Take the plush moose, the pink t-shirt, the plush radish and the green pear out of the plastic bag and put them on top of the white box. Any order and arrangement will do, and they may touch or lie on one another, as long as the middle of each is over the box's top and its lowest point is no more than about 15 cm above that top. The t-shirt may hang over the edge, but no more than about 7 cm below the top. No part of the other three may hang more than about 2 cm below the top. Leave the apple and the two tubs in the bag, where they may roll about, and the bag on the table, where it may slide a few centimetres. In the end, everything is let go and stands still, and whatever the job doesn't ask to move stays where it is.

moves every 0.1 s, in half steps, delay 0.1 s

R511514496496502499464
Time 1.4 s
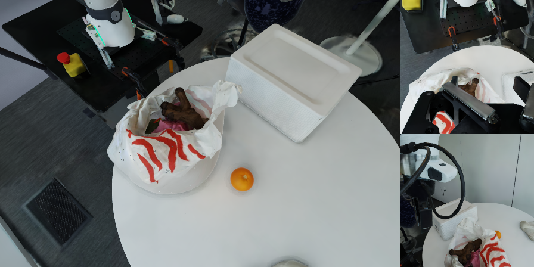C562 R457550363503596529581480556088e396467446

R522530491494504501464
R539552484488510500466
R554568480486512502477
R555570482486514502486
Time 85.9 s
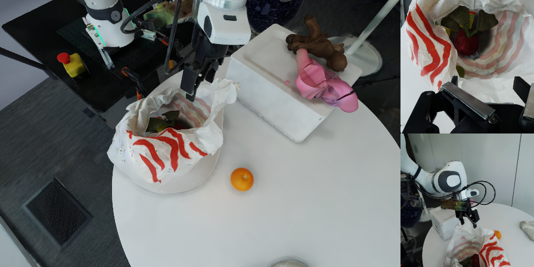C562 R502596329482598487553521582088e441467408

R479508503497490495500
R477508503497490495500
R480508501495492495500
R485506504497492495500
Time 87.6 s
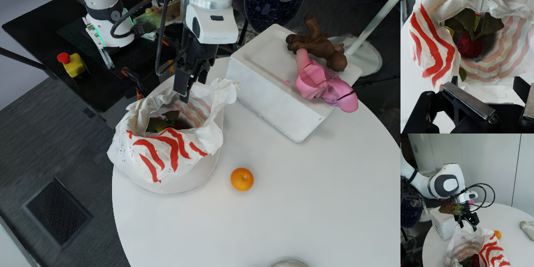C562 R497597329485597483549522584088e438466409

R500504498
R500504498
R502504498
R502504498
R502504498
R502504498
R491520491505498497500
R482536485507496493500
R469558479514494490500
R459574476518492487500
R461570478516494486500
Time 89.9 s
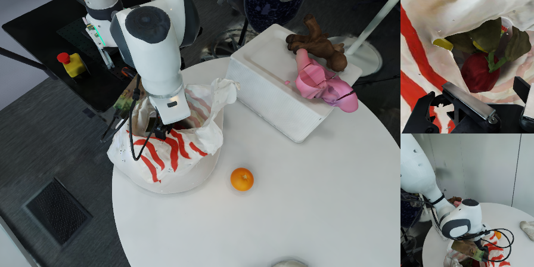C562 R482633322499600501539500592088e447479387

R510538489
R510532489
R509528491
R510524489
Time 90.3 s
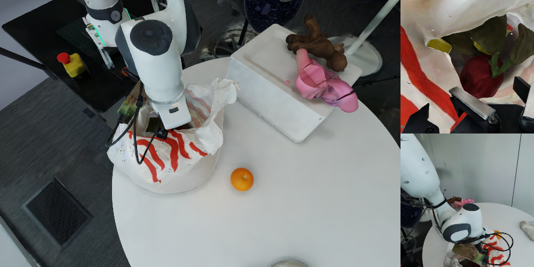C562 R482638322499600501539500592088e449482384

R509522491
R507522491
R507522491
R507520491
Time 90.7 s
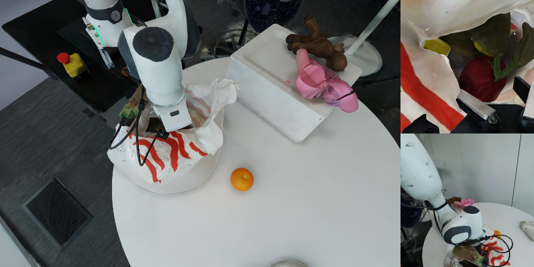C562 R482641322499600501539500592088e450484382

R507514491500504498460
R507508491500504498460
R507504491500504498460
R507502491500504498460
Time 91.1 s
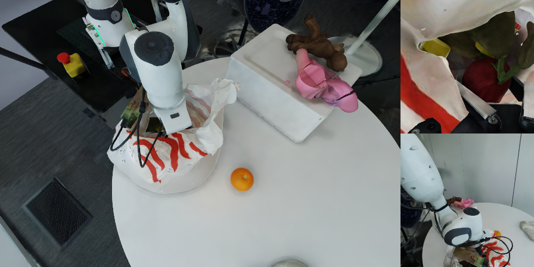C562 R482643322499600501539500592073e451485381

R507504495500504498460
R507506495500502498460
R507506495500502498460
R507506497
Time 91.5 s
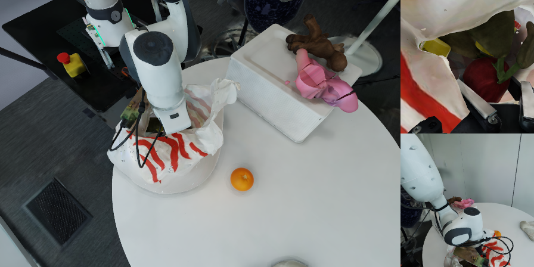C562 R482643322500600501540500592070e451485381

R505506497
R504506499
R502504498
R502504500
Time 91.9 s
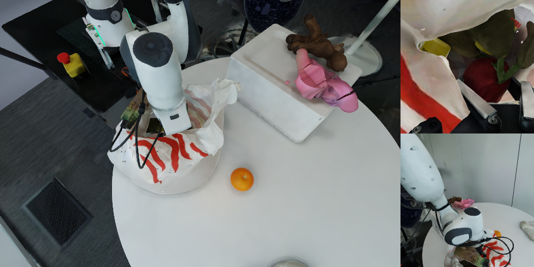C562 R483643321500600501541499591070e451486381

R502504500
R500504500
R500504502
R500504502
R500504502
R500504502
R500504502
R500504502
R500504502
R500504502
R500504502
R500504502
R502486502
R503466505
R505440507
R506414511
R508392515
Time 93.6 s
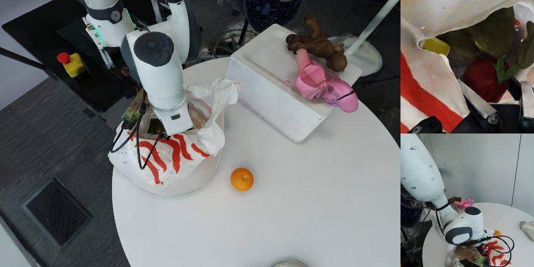C562 R484642320501600500540500592070e451485381

R507376521
R507360531
R508352540501504504490
R513342550501504506490
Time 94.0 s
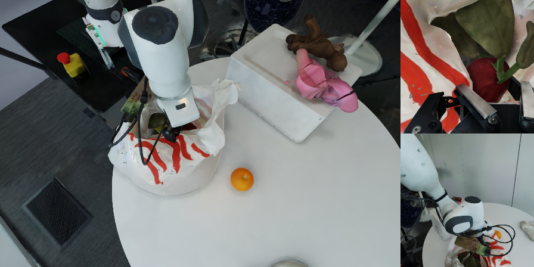C562 R489629319502600500539499592069e448479388

R514338557501504506490
R511340558501504506490
R507344558501506506490
R496370550501506506490
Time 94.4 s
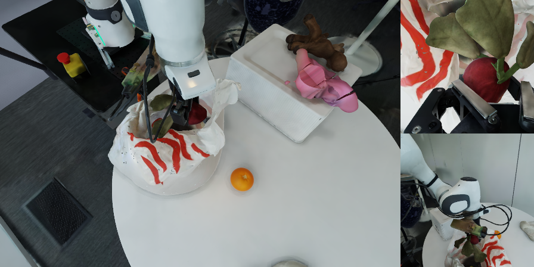C562 R496609323503600500538499593069e442471399

R489396543501506508490
R479432533501506508490
R474458524501506508490
R473476520501506508490
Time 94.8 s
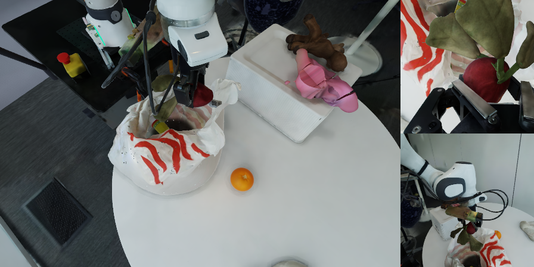C562 R499597327503600501538498593069e437467407

R471482518499506508490
R471482516499506508490
R471482516499506508490
R475482516499506506490
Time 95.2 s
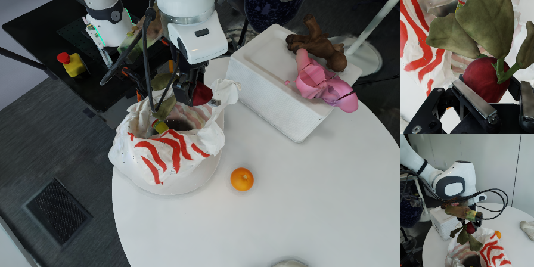C562 R499596328502600501538499592069e436466407

R481484515
R488488510
R495494507
hold
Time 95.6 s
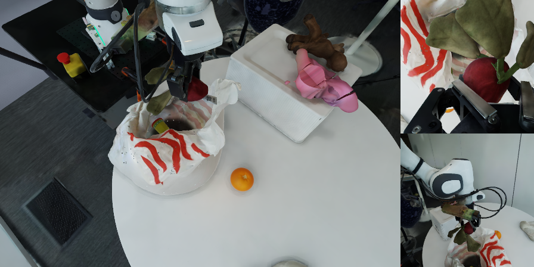C562 R496593329500600500540500592069e434465410

R500504498
R503506496
R503504494
R505504495
R505504495
R505504495
R505504495
R505504495
R505504495
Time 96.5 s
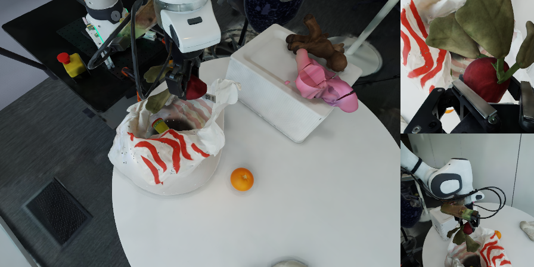C562 R495593330500600500541500591069e433465411

R505502493
R505500493
R505500495
R503500496
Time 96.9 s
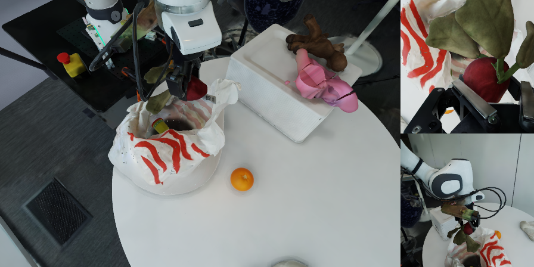C562 R496594330499600500541500591069e434465410

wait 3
R514498512
R531496523
R553496540500502500490
R569494553
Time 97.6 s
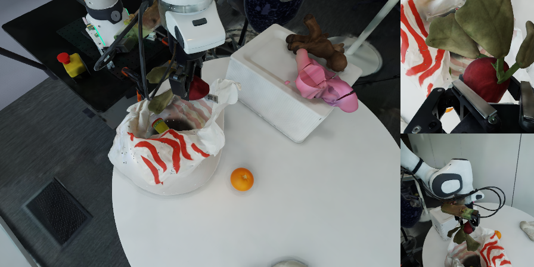C562 R498593331500600500540500592069e435465410

R570494557500506500490
R572494558500506500490
R570494557502506500490
R570494557502506500490
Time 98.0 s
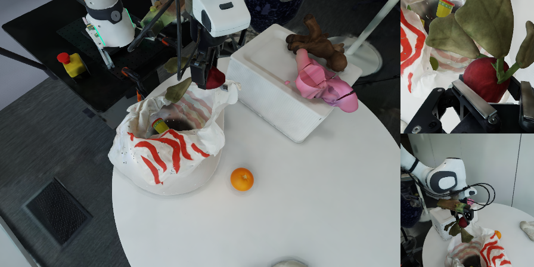C562 R509593339500600500541500591069e436465412

R572494559502508502490
R574494562502508502490
R572494561502508502490
R570494561501506504490
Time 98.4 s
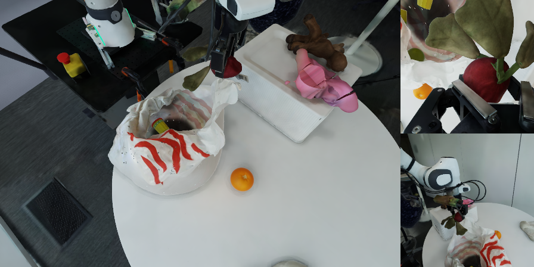C562 R521592348502600499542500591069e439466412

R568494561503506505490
R568494559503506505490
R568494559503506505490
R570494559503506507490
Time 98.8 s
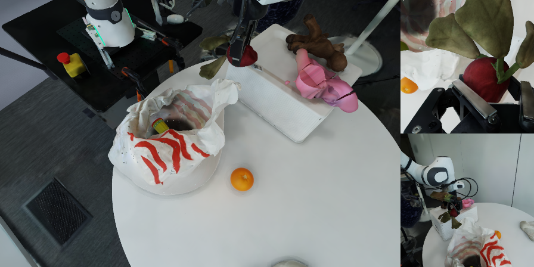C562 R532591357503600499544499590069e443467413

R568496559501506506490
R570496559501508506490
R572496559501508506490
R570496559503508507490
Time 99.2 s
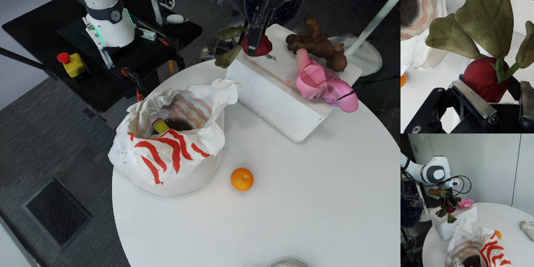C562 R544590366502600499545500589069e447468413

R570494559503506507490
R570494557503506505490
R570494557501506504490
R570502557501506506490
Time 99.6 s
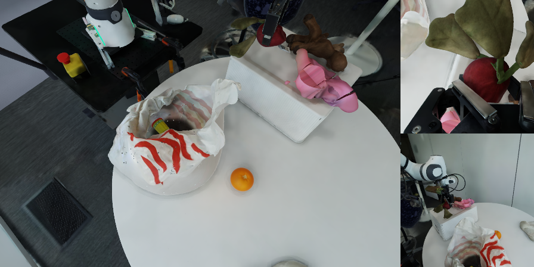C562 R555589375503600500547499588069e453471413

R570510559501506506490
R557512549501506506490
R545526539501506506490
R532536529501506506490
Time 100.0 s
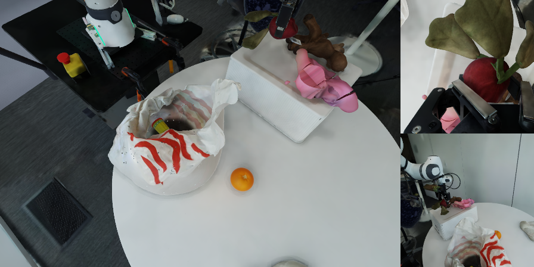C562 R566590384503600500548499588069e459474413

R518530517501504506490
R510534512501504506490
R505532509
R503532509
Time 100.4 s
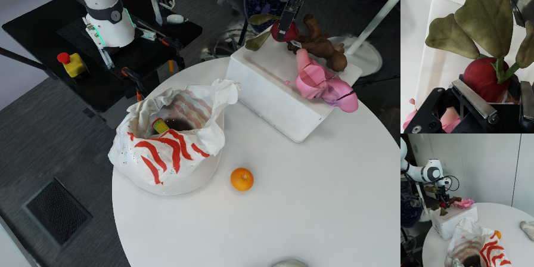C562 R569595386501600500549499587069e463477412

R503528509
R505524507
R505524505
R503524505
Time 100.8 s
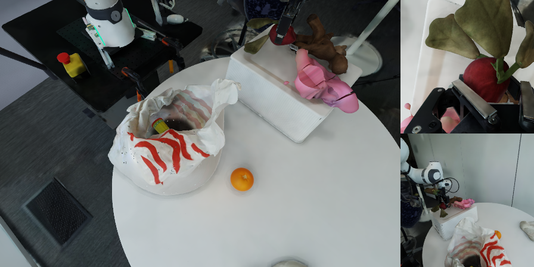C562 R569599387500600500549500587069e465478412

R503526505
R503528505
R501524504
R501520504
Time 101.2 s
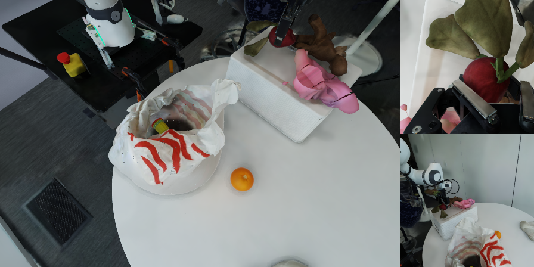C562 R569601387500600500549500587069e466479411

R501518504
R501516504
R501514504
R501512504
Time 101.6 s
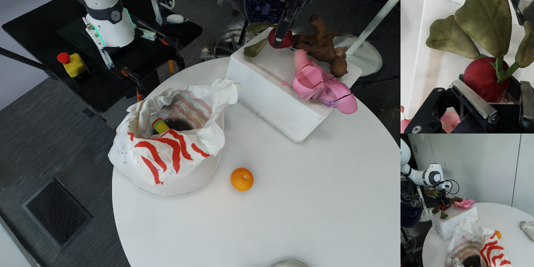C562 R569602388499600500550500587069e467479411

R502508502
R500504502
hold
R496494499
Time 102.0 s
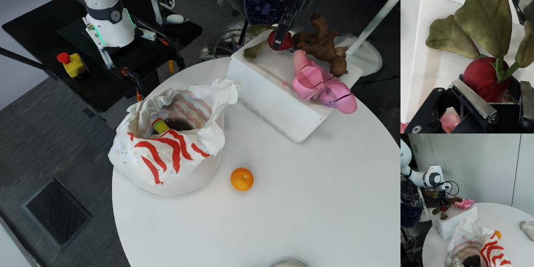C562 R570604388500600500550500586069e468480411

R496492501
R496492501
R496492501
R496492499
R496492499
R496492499
R496492499500500500520
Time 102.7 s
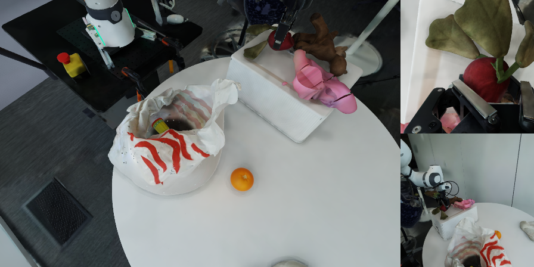C562 R570604388500600500550500586069e468480411

R496494499500500500520
R494496499500500500520
R494500501502500500513
R492502501
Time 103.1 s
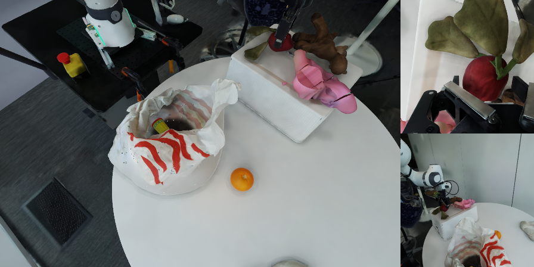C562 R570603388501600500550500586087e467480411

R494504501
R496502501
hold
hold
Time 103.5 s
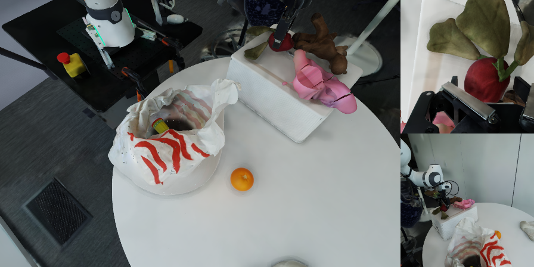C562 R569603388500600500551500586089e467480411

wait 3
R500480502
R500460500
R498428500
R498402500
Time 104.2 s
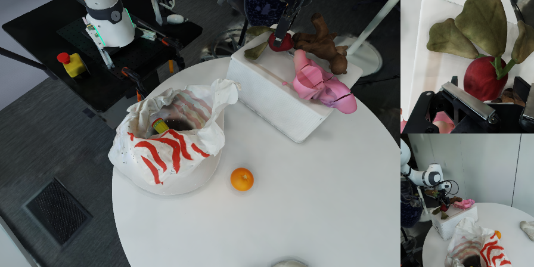C562 R569601388501600500551499586089e465479411

R480396487496500499495
R463400474492504497495
R439436460486508496500
R418472451484512496500
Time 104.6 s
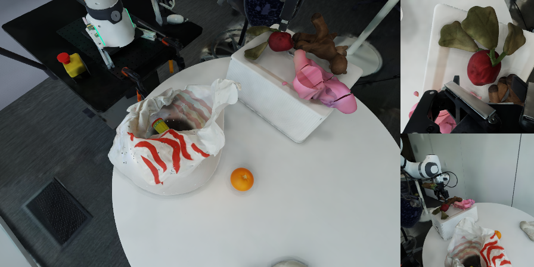C562 R567586386503600499552500585083e459474414

R407496445481514493500
R434506456483512493500
R434508456481512491500
R434506454479514489500
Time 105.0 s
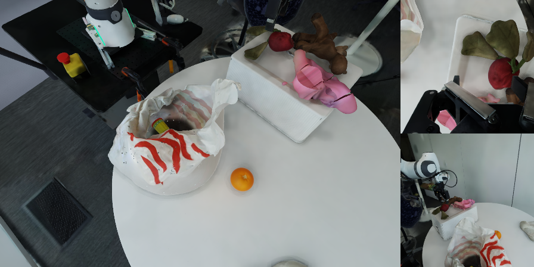C562 R556584380504600493557504582083e449468417

R427504446477516488500
R444500457481512489500
R442498457481512489500
R438498454479514489500
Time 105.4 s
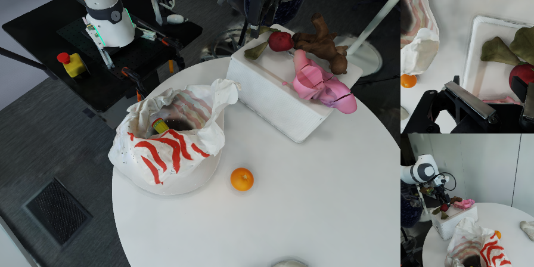C562 R547586374506599485562508578083e444466419

R429500447478516487500
R445498459483512489500
R444498459484512487500
R442498455482512487500
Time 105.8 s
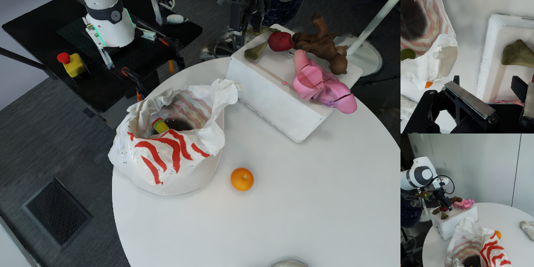C562 R536587367508597476567512573083e436464421

R433500445478514487500
R449500460484510487500
R452506458484512487500
R452510456482512485500
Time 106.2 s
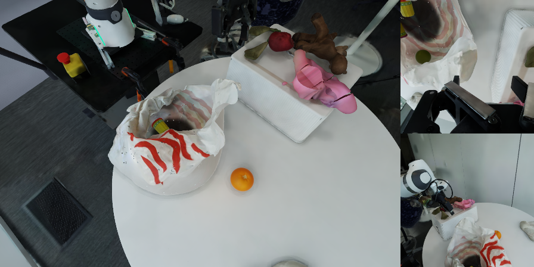C562 R526588360510594468572515567083e431463422

R444518445478514485500
R460514459484510487500
R462524458488510488500
R468530457487508490500
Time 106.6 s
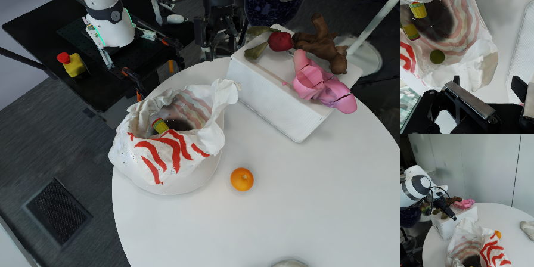C562 R517591354511591459577518561083e429462422

R464540446485510490500
R478536458491506491500
R484550457493506491500
R489562456493506491500
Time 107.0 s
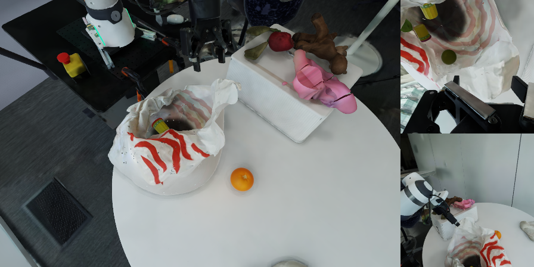C562 R509596348511587452580521556083e430463419

R488574448489506490500
R501560454493504491500
R507560453495504493500
R511556455497504493500
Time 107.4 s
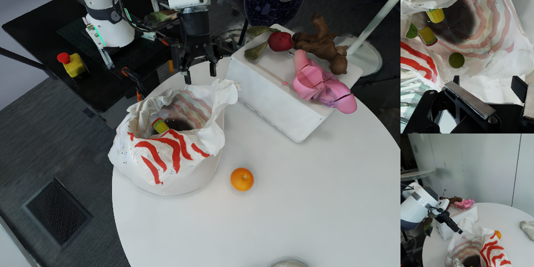C562 R504603343511584446583522552083e434464414

R511554455495504493500
R507552455495504495500
R507546457495504495500
R510536463494502497500
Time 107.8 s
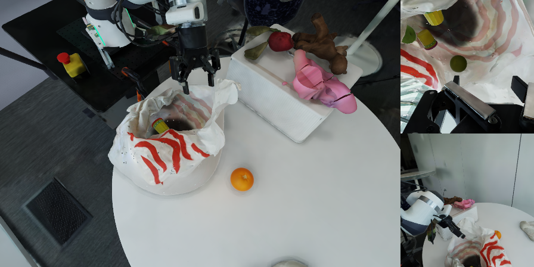C562 R502610339512583445585521549084e439467408

R511530465
R511526469
R509524469494500497500
R507524469
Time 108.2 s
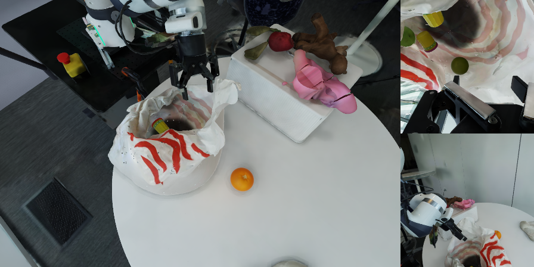C562 R502613338511582444585521548084e441468405

R507526469
R509526469496502497500
R510520473
R512516475
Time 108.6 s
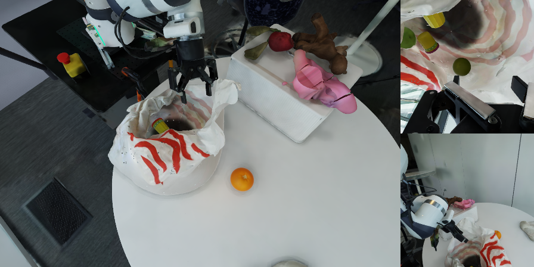C562 R501615336511581442586521547084e443469403

R513512480
R513510480
R513510480
R513510480
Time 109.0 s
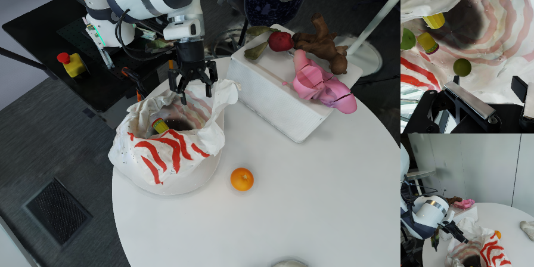C562 R501616335511581442586521546084e443470403

R511510483
R508508489
R505506495
hold
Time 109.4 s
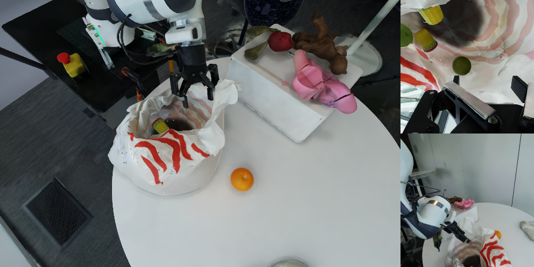C562 R502617333512580442586521546084e445471401

hold
R499496504
R499496504
R499496504
R499496504
R499496504
R499496504
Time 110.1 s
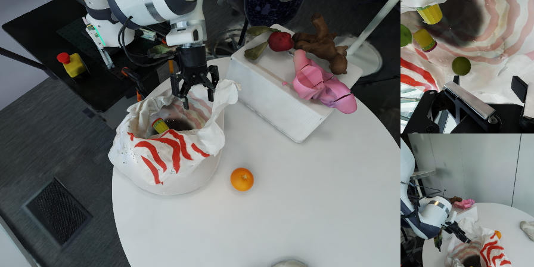C562 R502618333512580442586521546084e445471400

R499496504
R498496502
R498496502
R498496502
R498496502
R498496502
R497498504
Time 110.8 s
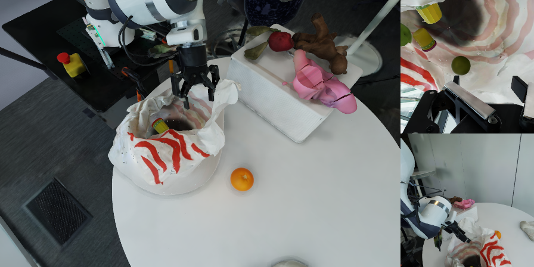C562 R503617333512580441586521546084e445471401

R497498504
hold
hold
hold
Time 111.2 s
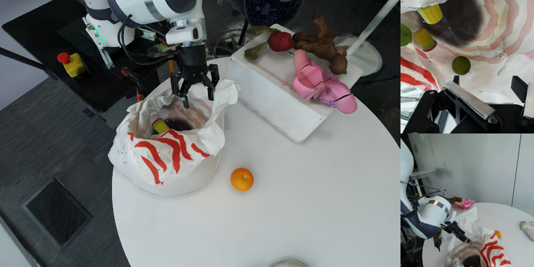C562 R502617333512580441586521546084e445471401

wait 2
R495508481502494498500
R490516462503488494500
R483526437507482491500
R478538418512478488500
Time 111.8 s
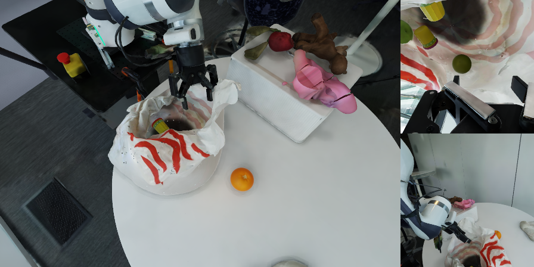C562 R501617331515579441584521549084e444471400

R480544416516482490500
R485554413518480489500
R495560416518478489500
R501560425518478487500
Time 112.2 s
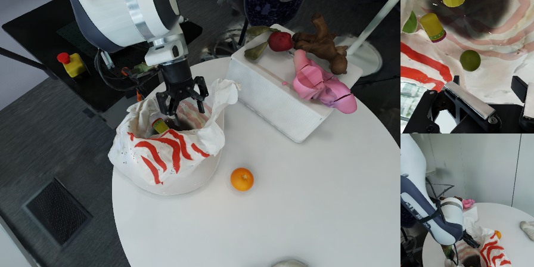C562 R496619319525579445579516559084e442475391

R505566426520480489500e411584357
R507572424520482487500
R515576429516486490500
R522578435513490492500
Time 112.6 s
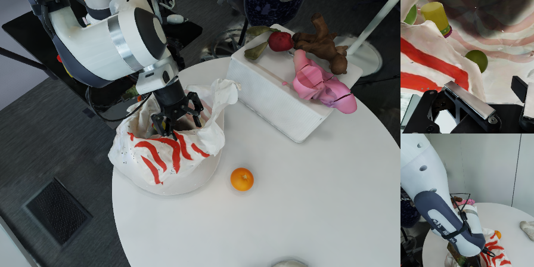C562 R494625309533581451574510566084e433482377

R538578449511492494500e460602405
R552572461509492495500e472596419
R545554472507494495500
R535550471507498495500
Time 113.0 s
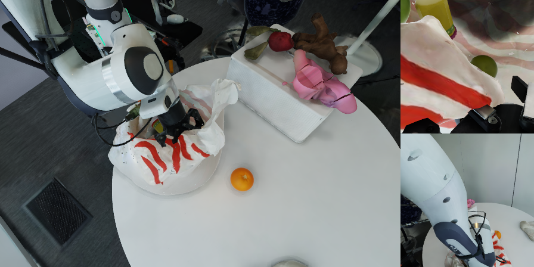C562 R496634303535582454572507569084e428493365

R527544470505500495500
R525540467e466566456
R523536471e462562460
R518534474
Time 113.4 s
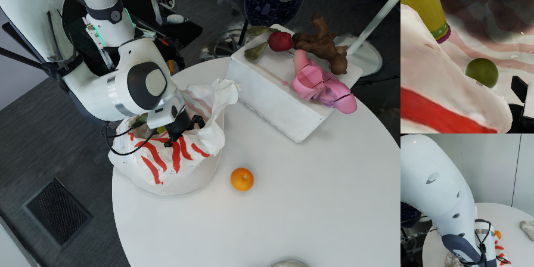C562 R500639300536582456572506570084e427499361

R514534474
R514530474
R518526474e468550471
R518524476e468550473
